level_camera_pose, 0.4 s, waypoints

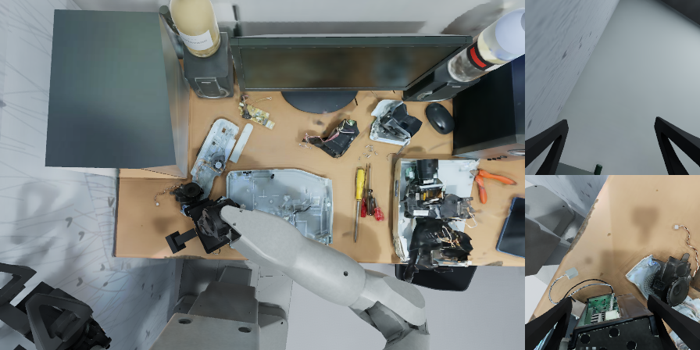R -156 849 -93, -37 91 -21, -46 2 89, 78. L -306 400 -115, -2 -73 69, 90 -31 -31, 90. Camera 957, 0 100 5, 100 0 0
R461712227463591479454502589078 L423600221498427569590469469090

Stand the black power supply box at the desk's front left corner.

R427714220475591466419499558038 L423600221498427569590469469089
